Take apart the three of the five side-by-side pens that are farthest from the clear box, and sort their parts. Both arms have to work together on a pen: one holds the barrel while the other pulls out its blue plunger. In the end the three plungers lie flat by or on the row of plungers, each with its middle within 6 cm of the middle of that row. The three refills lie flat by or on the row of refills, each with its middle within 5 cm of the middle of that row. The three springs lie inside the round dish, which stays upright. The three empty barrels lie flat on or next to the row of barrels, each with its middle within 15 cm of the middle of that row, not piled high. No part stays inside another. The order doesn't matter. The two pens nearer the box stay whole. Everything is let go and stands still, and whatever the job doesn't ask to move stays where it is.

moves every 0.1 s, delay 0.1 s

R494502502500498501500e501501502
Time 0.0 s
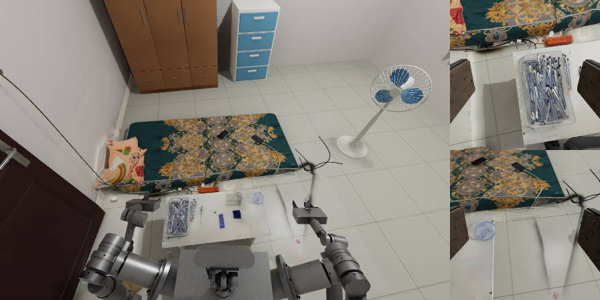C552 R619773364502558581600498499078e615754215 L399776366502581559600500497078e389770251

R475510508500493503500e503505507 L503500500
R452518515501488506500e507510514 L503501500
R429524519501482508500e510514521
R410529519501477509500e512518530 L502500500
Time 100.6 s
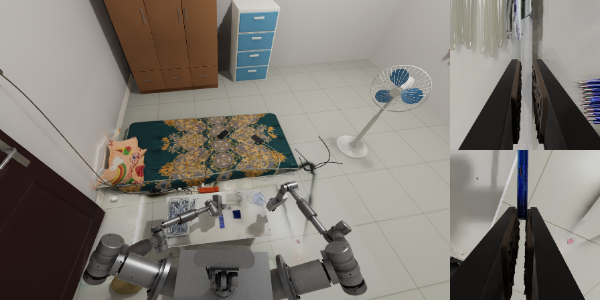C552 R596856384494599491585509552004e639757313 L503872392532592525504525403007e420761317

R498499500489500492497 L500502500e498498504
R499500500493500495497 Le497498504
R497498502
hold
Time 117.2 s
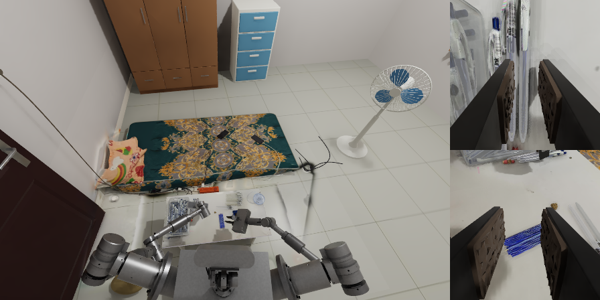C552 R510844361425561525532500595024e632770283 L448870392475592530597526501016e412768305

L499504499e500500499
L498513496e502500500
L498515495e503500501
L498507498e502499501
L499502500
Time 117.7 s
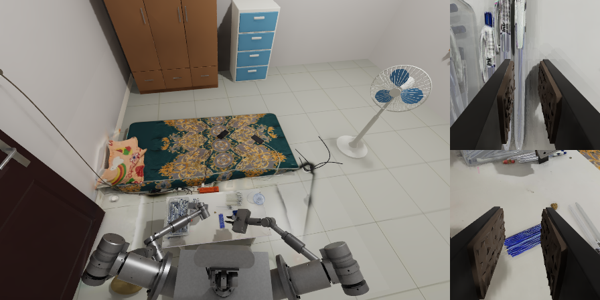C552 R510844361425561525532500595024e632770283 L449873393475592531597525501016e413768305

hold
hold
hold
hold
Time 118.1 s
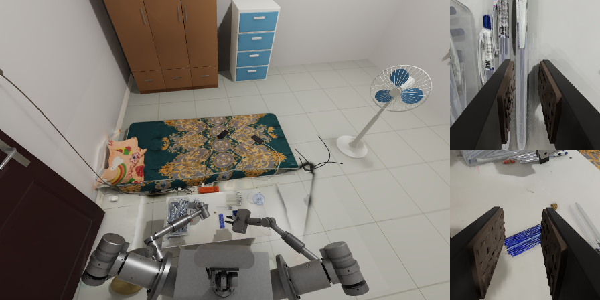C552 R510844361425561525532500595024e632770283 L449873393476592531597525501016e413768305

hold
L504500500e503499502
L510500500e507498503
L511500501e508498503
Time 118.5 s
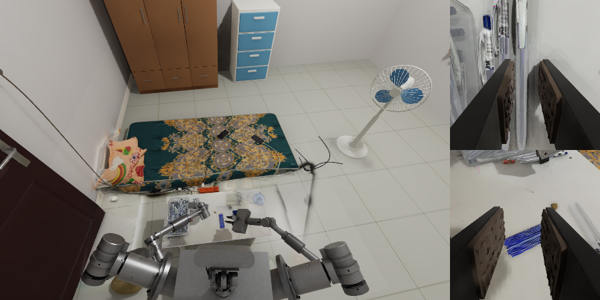C552 R510844361425561525532500595024e632770283 L449873393475592531596526501016e413768306

L508500501e504499501
L505500500
L514506493e505500498
L504501498
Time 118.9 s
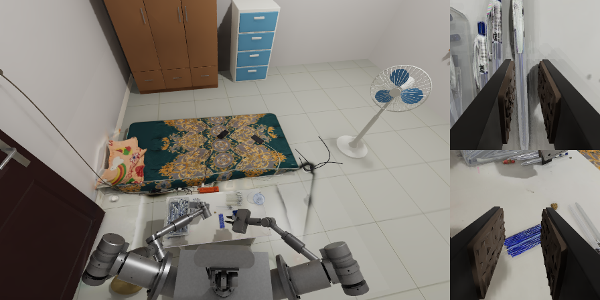C552 R510844361425561525532500595024e632770283 L451873393475592531597526501016e415767306

hold
hold
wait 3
L500504497500497492500e488504491
L497505496501491478500e468511476
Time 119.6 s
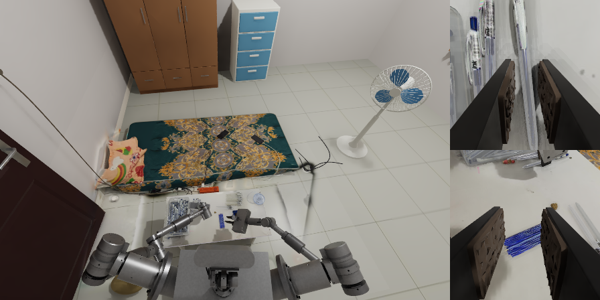C552 R510844361425561525532500595024e632770283 L452874393477592531597523502016e414768305

L491502498502489477500e465511471
L490501498501494489500e482505484
L496501499
hold
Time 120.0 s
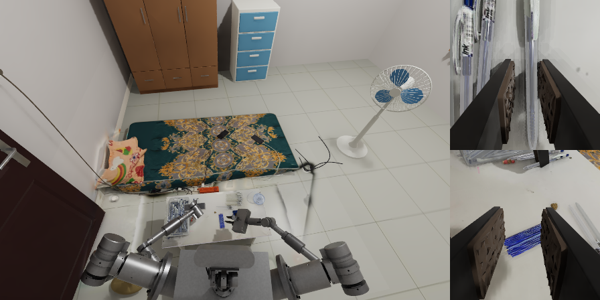C552 R510844361425561525532500595024e632770283 L452874392497595531599500512016e405771298

hold
hold
L500499500500500500491
L500500500500500500491
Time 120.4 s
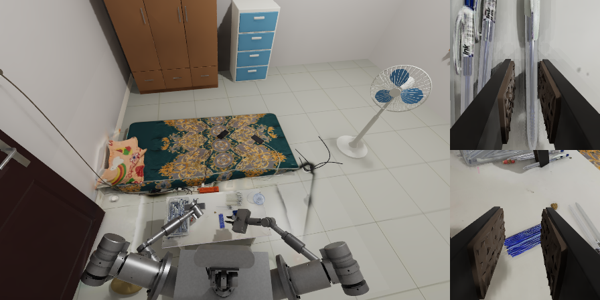C552 R510844361425561525532500595024e632770283 L452874392497595531599500512012e405771298

hold
hold
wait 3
L500486500
L500472500
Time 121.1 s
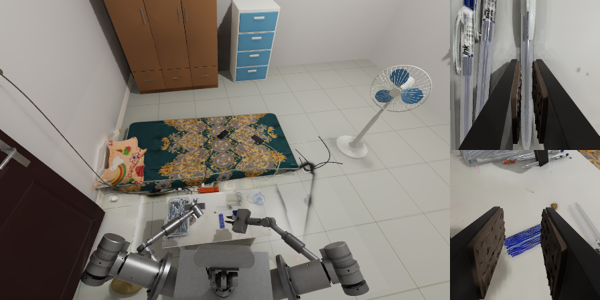C552 R510844361425561525532500595024e632770283 L452874391497595530599499512007e405771297

L507467495501503502500
L514466491501506504500
L524468486502509505500
L532469483503512506500
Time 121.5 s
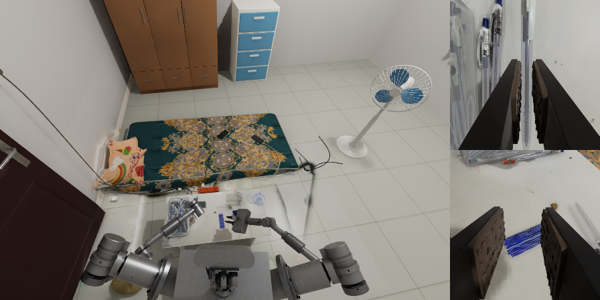C552 R510844361425561525532500595024e632770283 L455860390494594533600504506007e404771295

L534471480502513507500
L534470481502513507500
L536469480503513507500
L534470481503513507500e508498507
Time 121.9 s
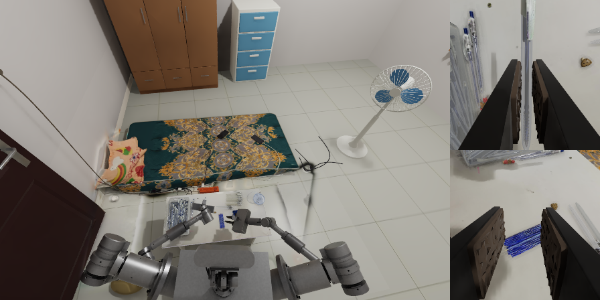C552 R510844361425561525532500595024e632770283 L469847381491592537598514487007e408772293

L535470481503513507500e508497511
L534471481503513508500
L535469482503513508500
L534469482503513507500
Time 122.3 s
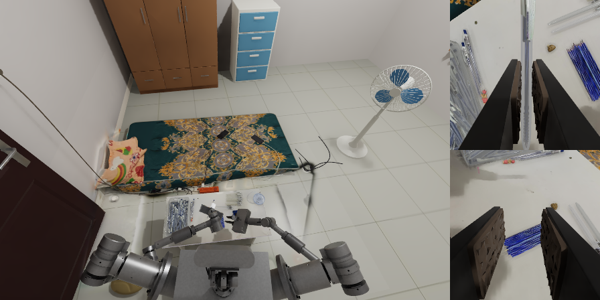C552 R510844361425561525532500595024e632770283 L483835372488590543591526469007e412771295

L521482489499528514500e501493525
L506496498495542521500e486490537
L500497503495545522500
L498499503495546523500
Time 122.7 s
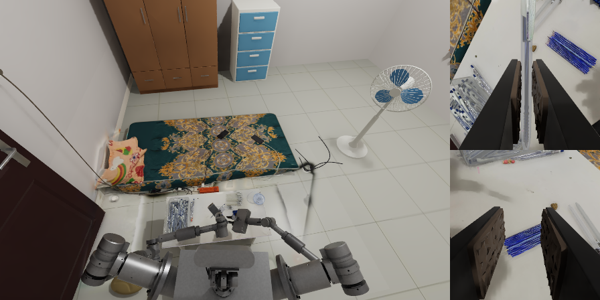C552 R510844361425561525532500595024e632770283 L492828367490589545558542430007e414767305

L499499502495545523500
L499498502495545523500
L500499502494545523500
L500499502494545523500
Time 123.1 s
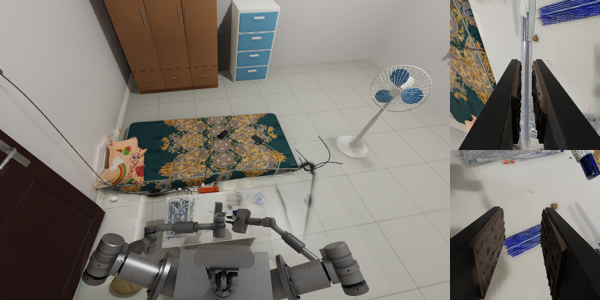C552 R510844361425561525532500595024e632770283 L491828367490589545482543411007e410762318

L495495504497525513500
L490492505500505502500
L494495503
L497499501
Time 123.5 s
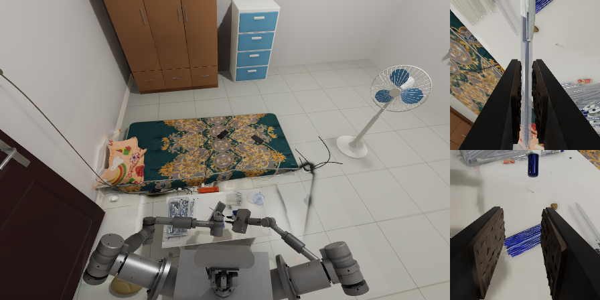C552 R510844361425561525532500595024e632770283 L489826369490589545449535421007e408757326

hold
hold
R494496503e496501504
R484488508e489502510
R482487510e488502510
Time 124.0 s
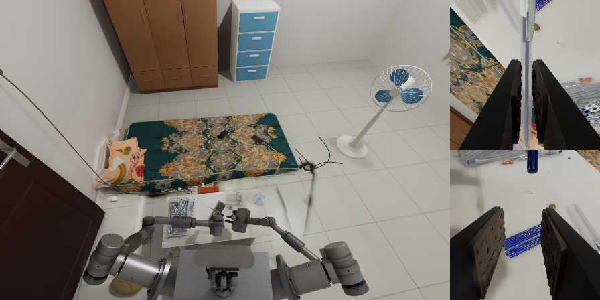C552 R509843363426562525533500595024e631770284 L489825369490589546449535421007e407757326

R490493505e493501506
R497498501
hold
hold
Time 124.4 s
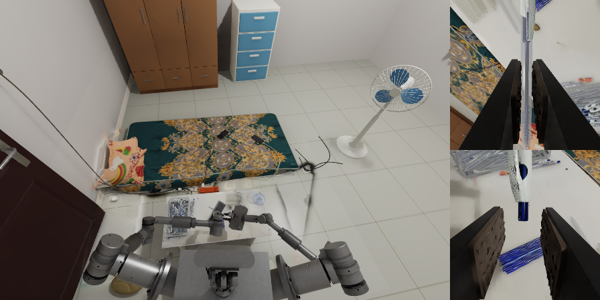C552 R505839365425561526532500595024e628771286 L489825369490589546449535421007e407757326

hold
R500500500500500500476
R500500500500500500476
R500500500500500500494
hold
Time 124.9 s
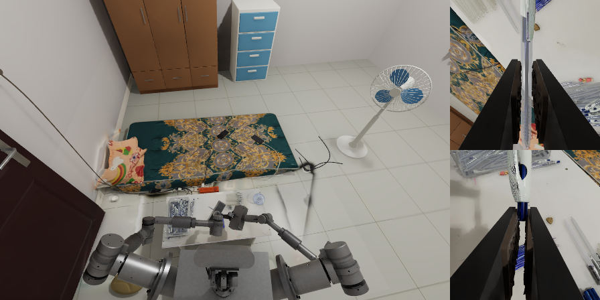C552 R505839365425561526532500595004e628771287 L489825369490589546449535421007e407757326

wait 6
L497497502
L493495503
L491494503
L490493503
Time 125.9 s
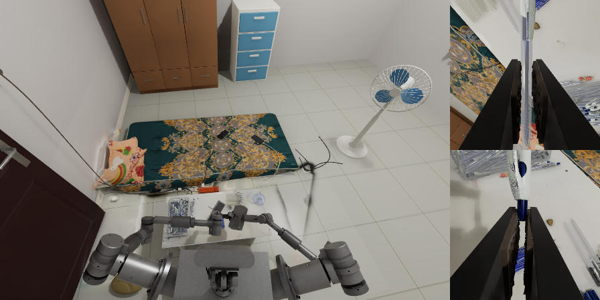C552 R504838365425561526532500595004e628771287 L488824369491589545449535422007e405756326

L490493503
L490493504
L490494503
L489493503
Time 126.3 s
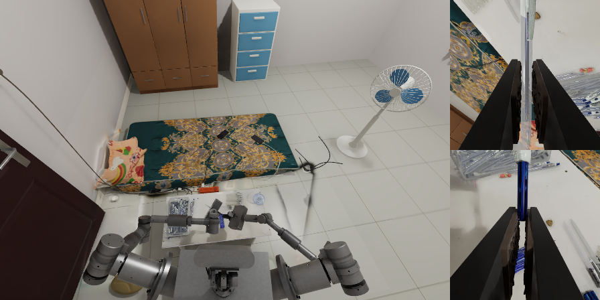C552 R504839365425561526532500595004e628771287 L484821371491588546449535422007e401756327

L489492504
L489493504
L485490505
L480486507
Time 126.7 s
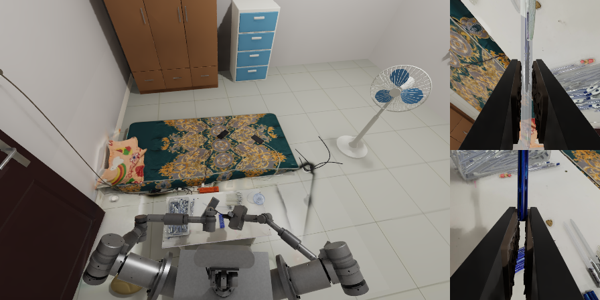C552 R504839365425561526532500595004e628771287 L479818373491588546449535422007e396755328

L474482509
L470479510
L467478511
L467477511
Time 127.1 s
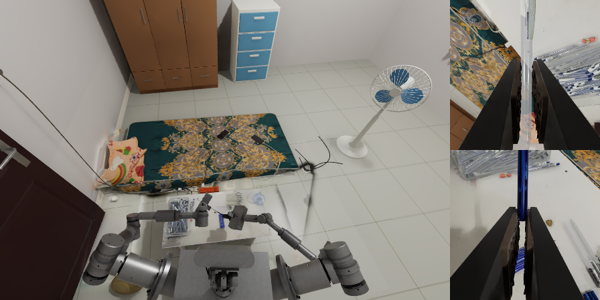C552 R504839365425561526532500595004e628771287 L468810377491588546449535422007e387752329

L480487506
L494497502
hold
hold
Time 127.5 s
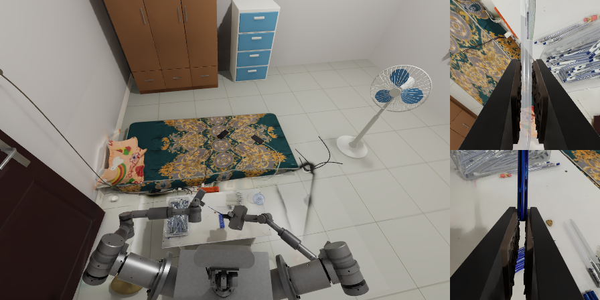C552 R504839365425561526532500595004e628771287 L460804380490588546450535421007e380749329

hold
R505501501500501500497
R511502502500502500497
R514503503499502500497
R514504503499502500497
